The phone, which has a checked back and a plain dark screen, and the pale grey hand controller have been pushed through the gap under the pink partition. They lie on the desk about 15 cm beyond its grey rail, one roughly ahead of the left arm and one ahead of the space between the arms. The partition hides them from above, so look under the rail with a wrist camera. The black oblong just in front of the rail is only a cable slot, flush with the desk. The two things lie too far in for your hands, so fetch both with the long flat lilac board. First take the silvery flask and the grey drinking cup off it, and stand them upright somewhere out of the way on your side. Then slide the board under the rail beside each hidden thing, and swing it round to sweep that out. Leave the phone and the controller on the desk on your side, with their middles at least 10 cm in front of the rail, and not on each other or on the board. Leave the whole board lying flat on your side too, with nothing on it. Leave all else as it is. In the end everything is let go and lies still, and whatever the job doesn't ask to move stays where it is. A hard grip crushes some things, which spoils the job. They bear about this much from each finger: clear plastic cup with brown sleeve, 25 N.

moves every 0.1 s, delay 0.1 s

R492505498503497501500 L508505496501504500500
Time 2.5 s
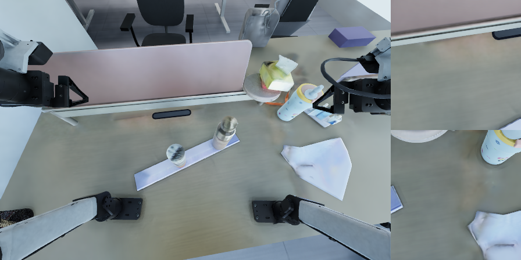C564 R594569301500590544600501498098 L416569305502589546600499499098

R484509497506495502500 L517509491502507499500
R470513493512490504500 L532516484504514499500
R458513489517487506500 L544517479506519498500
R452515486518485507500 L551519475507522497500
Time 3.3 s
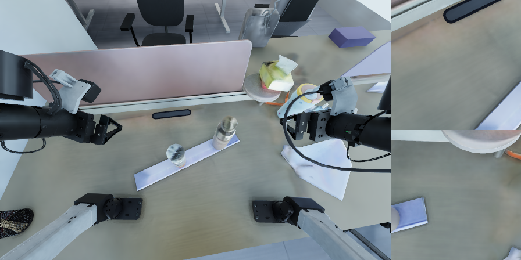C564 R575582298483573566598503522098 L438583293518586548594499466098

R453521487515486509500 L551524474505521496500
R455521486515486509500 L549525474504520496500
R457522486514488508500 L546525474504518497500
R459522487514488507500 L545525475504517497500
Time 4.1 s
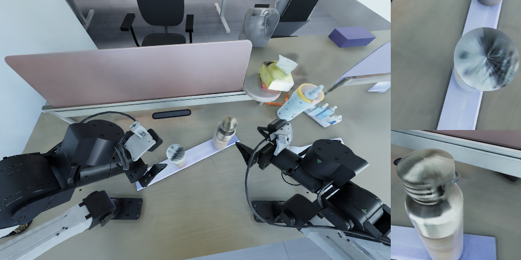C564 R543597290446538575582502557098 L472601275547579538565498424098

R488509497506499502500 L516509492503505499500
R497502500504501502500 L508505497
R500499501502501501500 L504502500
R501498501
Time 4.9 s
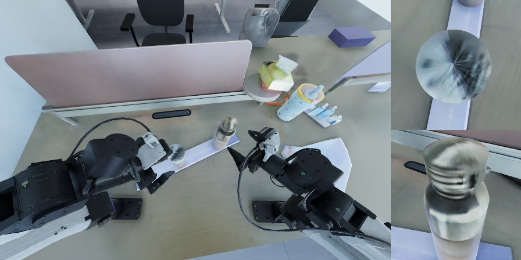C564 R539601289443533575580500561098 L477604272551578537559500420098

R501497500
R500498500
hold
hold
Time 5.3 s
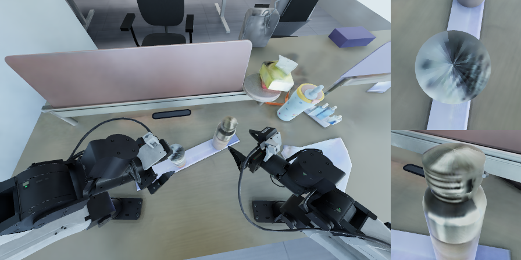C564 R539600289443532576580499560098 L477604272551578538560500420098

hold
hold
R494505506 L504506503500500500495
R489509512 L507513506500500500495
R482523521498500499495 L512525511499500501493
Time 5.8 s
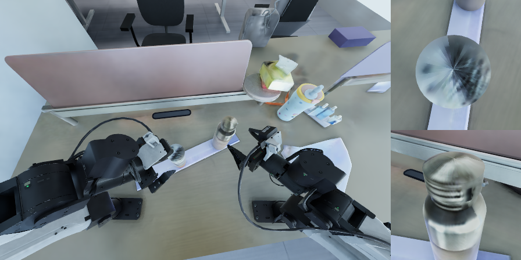C564 R538599290443528577580500560098 L478604273552576539560500420095

R478533526497501498495 L515535514498500502493
R480532524495501497493 L513533512498500502493
R485528520495501496493 L509528508498501502493
R490514514497500498493 L506515505499501501493
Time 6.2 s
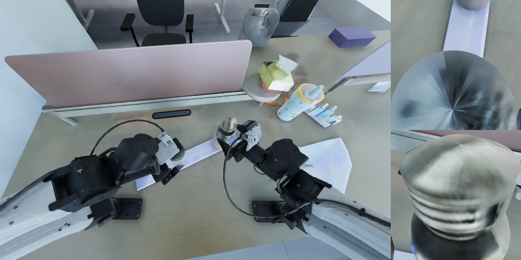C564 R531607299443531576580500560090 L484614277551577538560500420085

R492504511499500499495 L504510504499501501493
R494496508501500501493 L501506502499500501493
R495490507502500502494 L500504501499501501493
R496489506502500501493 L499503500499501500493
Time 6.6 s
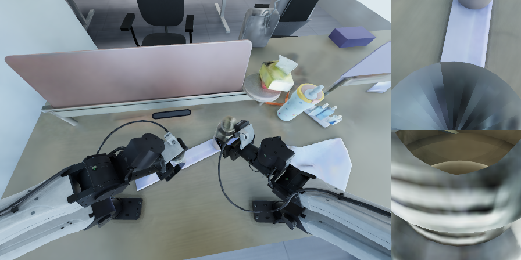C564 R529612301444535575580500560081 L486617278551578538560500420074

R496490506502500501493 L499502500500501500493
R496490506502500501493 L499501500500500500493
R496490506502500501493 L499501500500500500493
R497490505502500501493 L499500501500500500493
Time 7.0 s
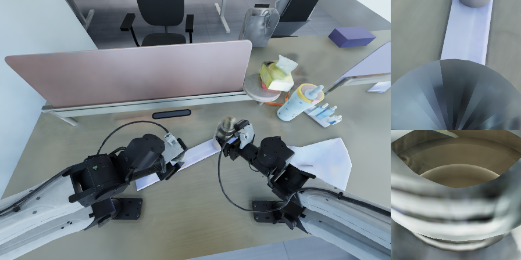C564 R529612301444534576580500559070 L485618278550578538560500420064

R497492503501499501493 L499500500500501500494
R497487502501499501493 L499494500
R498482502502499501495 L499488501
R498471501502499502495 L500477501
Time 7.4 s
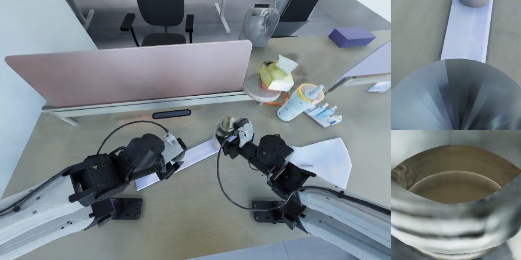C564 R529611302445536575581500559068 L485618278550578537559500420060

R499460501504499503507 L502466502501500499507
R498461503506500504500 L506466504502500497500
R497465504507500505500 L509470506504500495500
R497476503506500504500 L507478505503500495500
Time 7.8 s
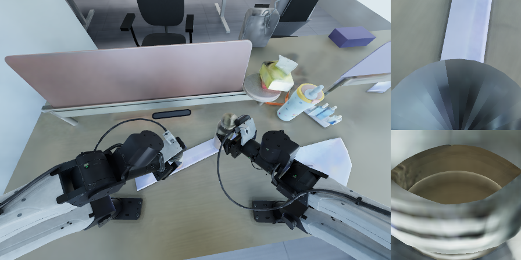C564 R529607302445538575581500559068 L484614277548581535559500420060

R498482501504499503500 L505482504503500496500
R498482502505499503500 L505482504503500496500
R498482502505499504500 L505482504503500496500
R498483502505499504500 L505485503502500497500
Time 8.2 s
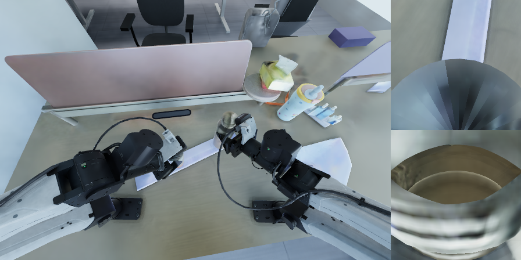C564 R529606302445537575581500559068 L484612278549580536559500420060

R498486502504500503500 L503490502
R499492501 L501496501
R500497500
hold
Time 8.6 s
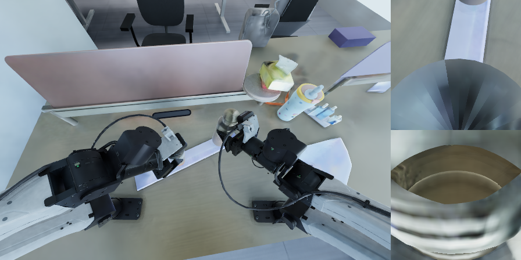C564 R528602302444533576581500559068 L485609279550578537559500420060

hold
hold
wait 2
R497501487499495500500 L500501494500502500500
R495501474499491500500 L499501488500503500500
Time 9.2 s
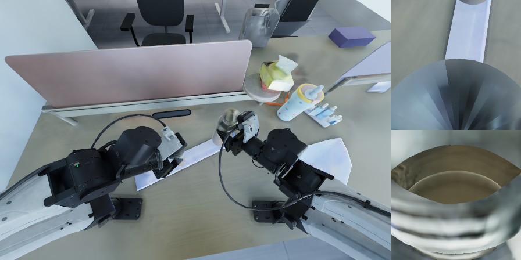C564 R528601302444532576581500559068 L485609279550578537559500420060

R490503454499485499500 L498501476500507500500
R487510439498479498500 L497502465500509500500
R486519430497477496500 L495506456499511501500
R487522430497476496500 L492512454499511502500
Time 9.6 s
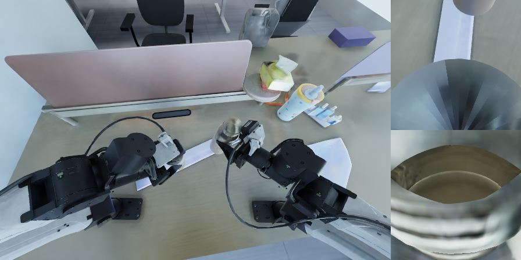C564 R525596288432529567570500571068 L485606272555576534553500415060

R487521431498477496500 L491516454498510503500
R488521434498478496500 L490516457499509503500
R489522435498479495500 L490516459499507503500
R491524440498482494500 L489517462500506504500
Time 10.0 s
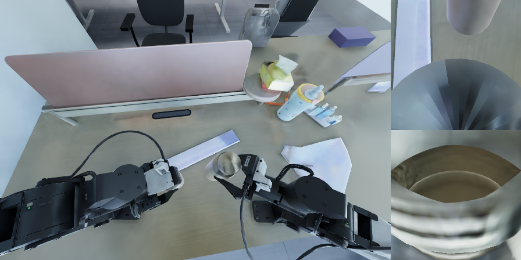C564 R519595262413527542544500590068 L484605255561576524537499407060

R492523442498484494500 L490521468500504504500
R492525445498486493500 L490525474500503504500
R493526449499488493500 L491532487501499504500
R493528453499489493500 L492537497501497504500
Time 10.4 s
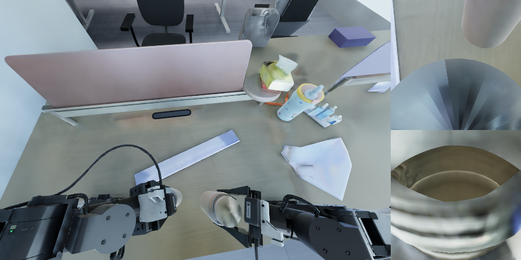C564 R514594238404525515516500599068 L482607243564575516526498404060

R494539469500494493500 L494535503501496504500
R497551483501498492500 L495529503502497503500
R500555498502503491500 L496523502502497502500
R503551503503504491500 L495521502502497503500
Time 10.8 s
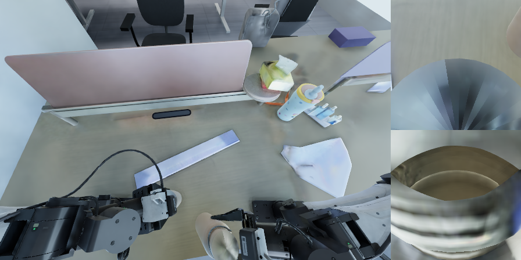C564 R511599224403525502502502600068 L482614242563576517527498404060

R504540506502504493500 L495519502501498503500
R504533506502504493500 L495517503501498503500
R503528506502504493500 L495515502501498503500
R503525506502503493500 L496514501501498503500
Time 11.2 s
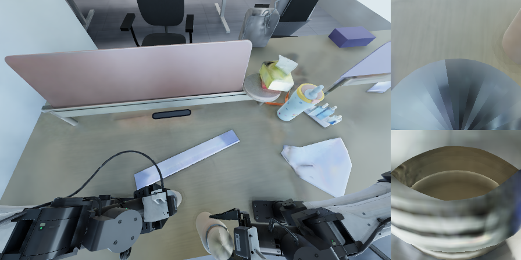C564 R511605224404526503503501600068 L482616242563576517528498404060

R504524506502503494500 L496514502501498503500
R504524505501503494500 L496514502501498503500
R504524505501503494500 L496511502501499502500
R504519505501502495500 L498507501
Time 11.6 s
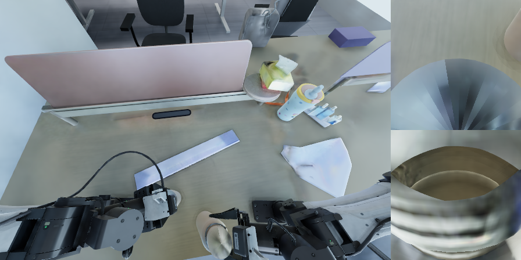C564 R511607225404528504504501600068 L481618242562577518529499404060

R502511503501502497500 L499503500
R501504502
R501503502
hold
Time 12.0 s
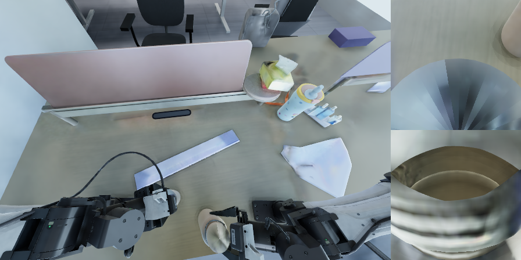C564 R512610226405531506506500600068 L481619243561577519530500404060

hold
hold
hold
hold
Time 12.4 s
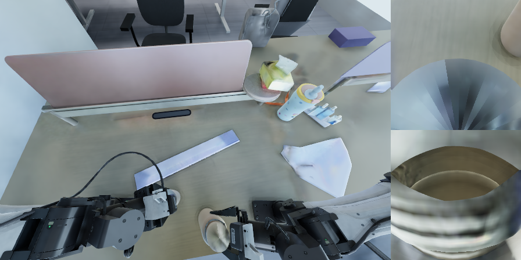C564 R512611226405531506506500600068 L481619243561577519530500404060

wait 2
R500502500
R500505500
R500504499500499500531 L500500500500500500538
R499500499500499501531 L500500500500500500538
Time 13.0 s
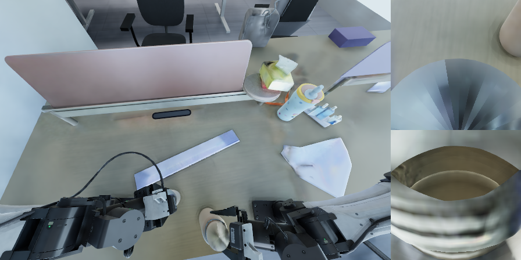C564 R512612226405531506506500600075 L481619243561577519530500404070

R512495499500500496516 L495496499500500501519
R525489498500500493500 L491491498
R538470501498502492500 L483479495
R544448505496505495500 L481464494
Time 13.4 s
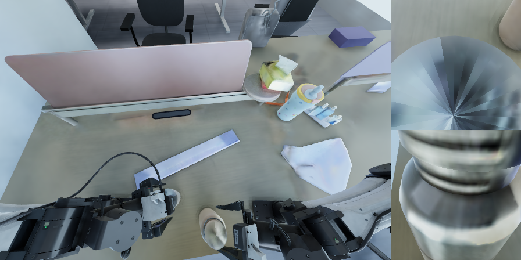C564 R519614225409542505503496600098 L477620242559579518528501404097

R535455526495514498500 L480453496500498496500
R520463547494524502500 L478452498499496496500
R507481561495530502500 L478470512497495501500
R501493561498527501500 L480485526496493506500
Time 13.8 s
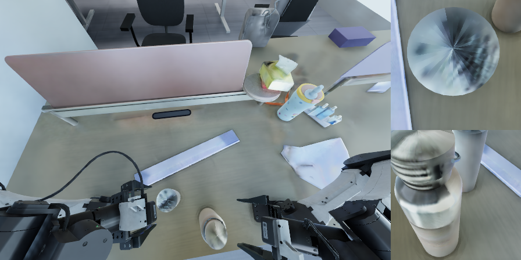C564 R530602234413546518519498598098 L468609240557580518528501404097

R491502553499520500500 L480501531494497511500
R483512546501514499500 L483507524493505513500
R475529542501512494500 L488512517492511513500
R471540543500513492500 L491514514491513512500
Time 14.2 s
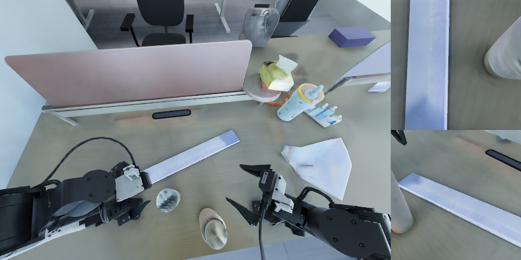C564 R527597257421536549554504584098 L460611254541588523546502411097

R471543546500515494500 L491516512492511511500
R476545549499518495500 L489519511492509511500
R483550550500521496500 L488525508493506512500
R489552551500524497500 L485531506493504513500
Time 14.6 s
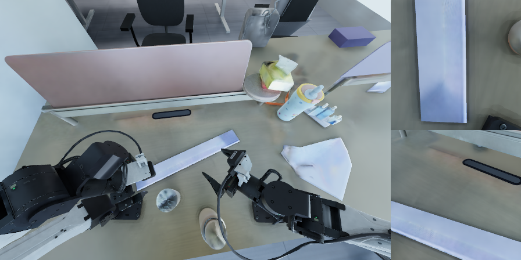C564 R514604273429531563567505574098 L455618259527595514543501410097

R497559549501525498500 L483535503493502514500
R503563547502526499500 L481535502493500514500
R509562542503525499500 L483530501494499513500
R512562539503523498500 L484525501495498511500
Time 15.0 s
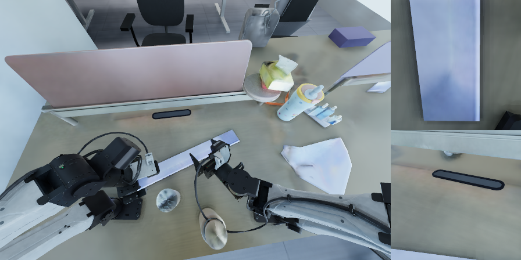C564 R507618288443523579582508557098 L451629261514599507541500409097

R510545532503519499500 L488518501497498508500
R506532526502515499500 L490513500497499507500
R506518516501510499500 L493508500498499504500
R506511511500506499500 L495504500498499502500
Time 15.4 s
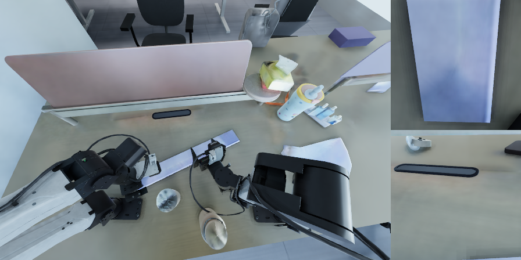C564 R508631296457519588590507542098 L448635261505600503542501409097

R506507508500504499500 L496503499
R505507507499503498500 L497502499
R504508506499502498500 L497502498
R504508506499502498500 L497502498
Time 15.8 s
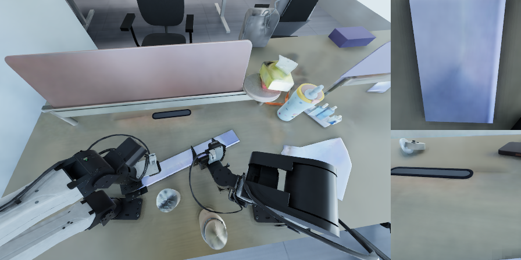C564 R509631297460518590592508539098 L448635261504600503543501410097

R502507504 L498502498
R501504502 L499501498
R500502501
R501502500
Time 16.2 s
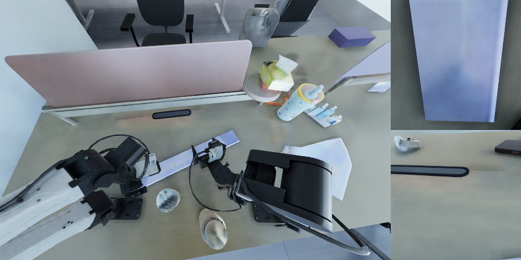C564 R510632298461519590592507538098 L447635261503600502543501410097

hold
hold
L498505498
L497511497
L497518496
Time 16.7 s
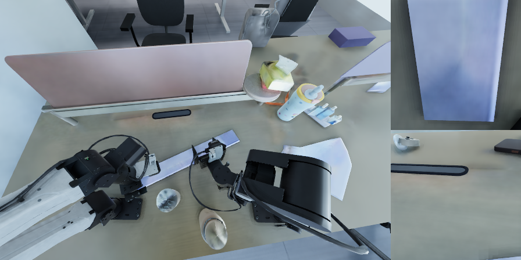C564 R510633298462519590592507538098 L446636261503600502543500410097

L498522497
L498519497
L499514498
L501508501
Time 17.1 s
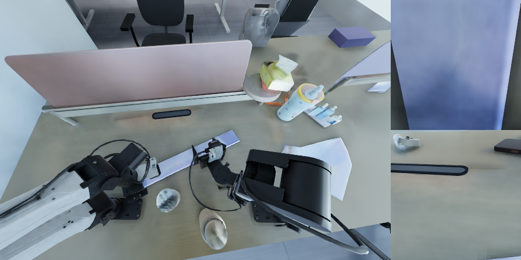C564 R510633298462519590592507538098 L445643259503600501543500410097

L501505502
L501502501
L501502501
L501502501501500500495
L501502501501500500495
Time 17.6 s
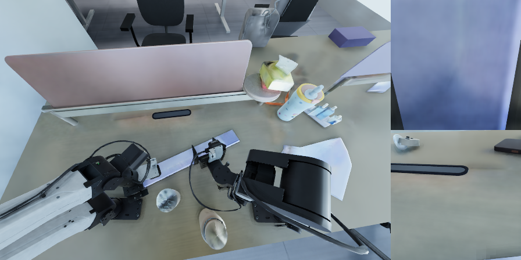C564 R510633298462519590592507538098 L445644259503600501543500410097

L501502501501500500494
L501502501501500500494
L501502500501500500494
L501502500500500500494
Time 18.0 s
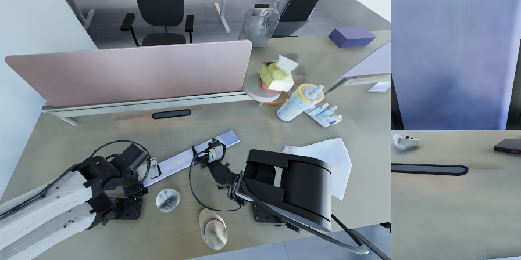C564 R510633298462519590592507538098 L446644259503600502543500410088

L500502500500500500494
L500502500500500500494
L500502500501500500494
L500502500500500500494
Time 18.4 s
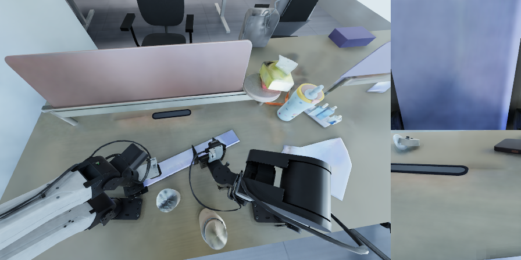C564 R510633298462519590592507538098 L446644260504600502543500410080

L499502499500500501494
L499502499500500501494
L499501500500500501494
L499501500500500501494
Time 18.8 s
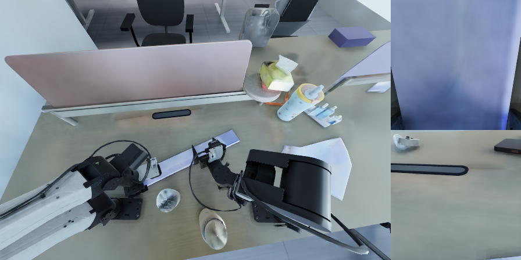C564 R510633298462519590592507538098 L446644260504600502543500410071

L499501500501500501494
L499501500501500501494
L499501500500500501495
L498494500500500502495
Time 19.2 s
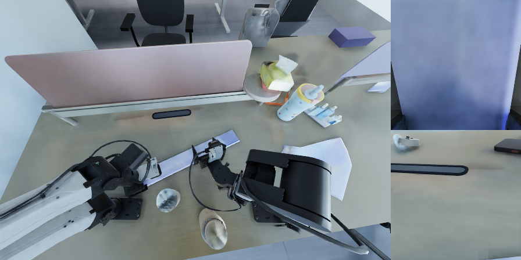C564 R510633298462519590592507538098 L446644260504600502543500410068

L498487500500500503507
L488488508500497502500
L480489518502495501500
L470490528504493500500
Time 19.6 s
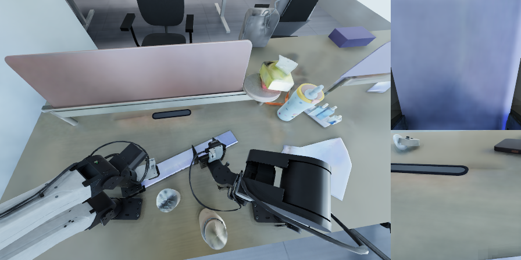C564 R510633298462519590592507538098 L443644259501600498546498411068

L465490533504494500500
L466490536504494500500
L469490537504495500500
L477491537505492500500
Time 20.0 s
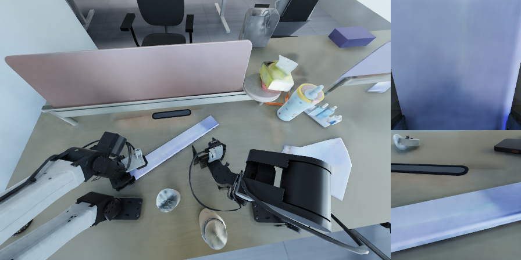C564 R510633298462519590592507538098 L430644265500600497559498420068

L484491537505489500500
L494491535504485500500
L501491534504481500500
L508491532505475500500
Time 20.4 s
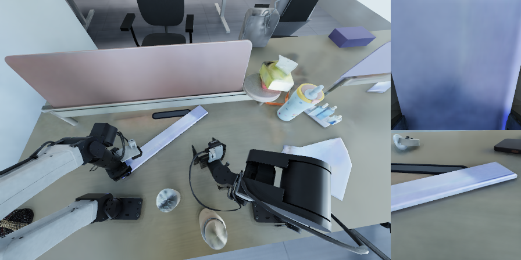C564 R510633298462519590592507538098 L425644273499600496568498427068

L513491531505472500500
L519491531505470499500
L523491533505469499500
L530491537504467499500
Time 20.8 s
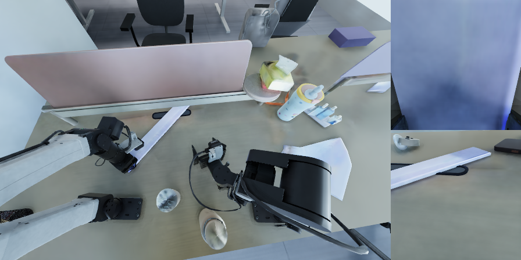C564 R510633298462519590592507538098 L429644278498600496583499445068

L536491541504467498500
L547492547504467498500
L556492549504467498500
L563492549504468498500
